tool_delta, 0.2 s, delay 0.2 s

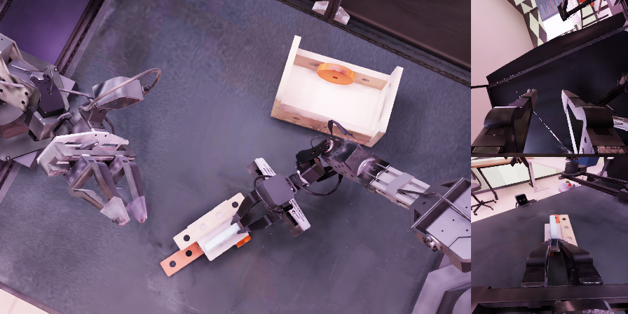R 7 1151 87, -75 39 -53, -57 2 82, 12. L -128 781 73, 66 -18 -73, 42 90 15, 33. Camera 1212, 0 98 18, 100 0 0

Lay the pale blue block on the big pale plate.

R498503500499500498488 L500500500500500500501
